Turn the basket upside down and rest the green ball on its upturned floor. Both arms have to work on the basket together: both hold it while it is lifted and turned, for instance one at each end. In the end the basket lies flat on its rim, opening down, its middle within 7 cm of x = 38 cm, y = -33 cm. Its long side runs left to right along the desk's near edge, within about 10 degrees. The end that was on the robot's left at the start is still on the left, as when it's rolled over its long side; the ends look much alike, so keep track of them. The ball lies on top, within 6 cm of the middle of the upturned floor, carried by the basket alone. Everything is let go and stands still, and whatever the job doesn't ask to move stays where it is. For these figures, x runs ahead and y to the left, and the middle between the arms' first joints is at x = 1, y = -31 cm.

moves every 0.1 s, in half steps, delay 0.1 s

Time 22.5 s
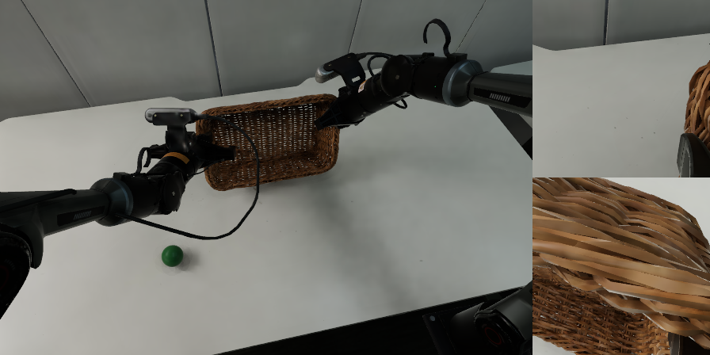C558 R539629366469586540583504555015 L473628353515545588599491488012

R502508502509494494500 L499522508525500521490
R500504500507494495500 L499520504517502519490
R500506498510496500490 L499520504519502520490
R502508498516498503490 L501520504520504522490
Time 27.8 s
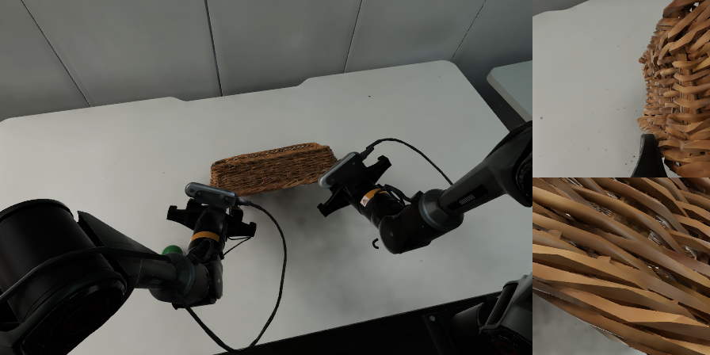C558 R541643342470549582579465550036 L479646325499548588596524488055

R532520459470526539517 L513494476497474451500
R535516462472522540508 L512492478498472453500
R535530466470520539500 L508504477496470455500
R530542469469520537500 L507516475494468456500
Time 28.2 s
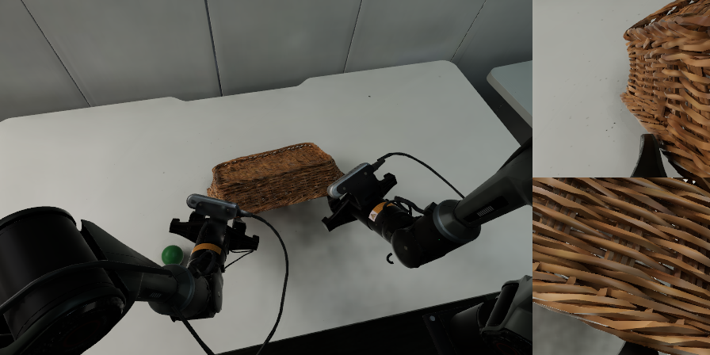C558 R543646333466556575583481552057 L481650319501554584597521485055

R527556472471522527500 L507532473492468456500
R529568473472522517500 L507546471489466457500
R529574475474524511500 L507554473487466459500
R528576479476524508500 L508556477489466459500
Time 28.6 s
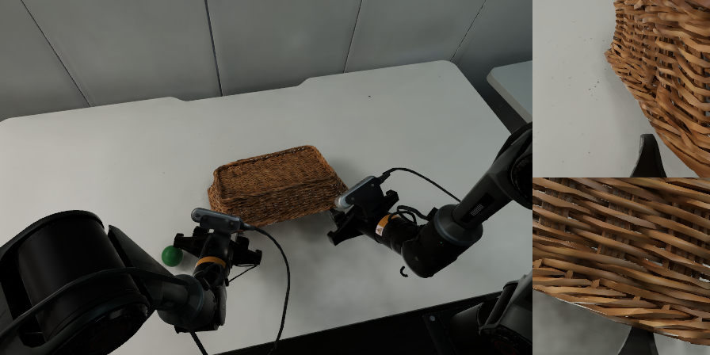C558 R545655327462564567584492554057 L482658312501561579597520484055

R526550482475526504500 L507532483481464460500
R525526486471526501500 L508508487474464463500
R526512491466528498500 L514490492468464464500
R526508492464528496500 L513488494465464467500
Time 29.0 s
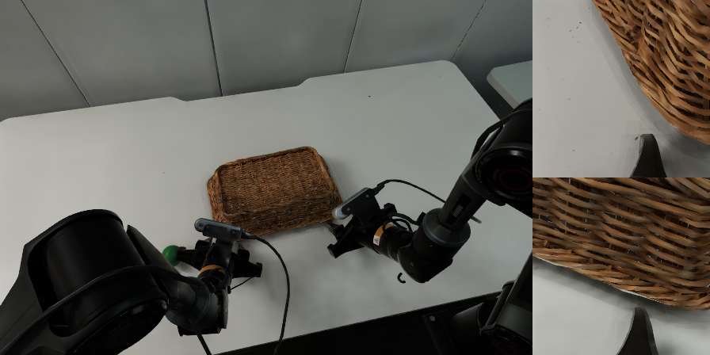C558 R546662322466573559583494556057 L482665307499572569597517483055

R526510492463528493500 L513488494465464469500
R528510491463530493500 L511488494469464470500
R532498469467532494500 L517476473481466470500
R536486448470532497500 L523464451495466471500
